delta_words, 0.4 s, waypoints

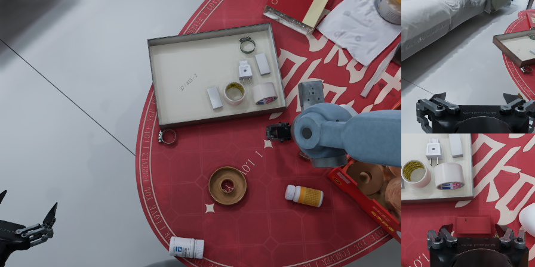R 199 1078 289, -2 97 26, 99 0 10, 78. L -329 972 128, 20 59 78, 97 -3 -23, 104. Camera 1101, 0 97 25, 100 0 0

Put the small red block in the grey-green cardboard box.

R left 1 down 10 away 3 tipaway 0 close 40
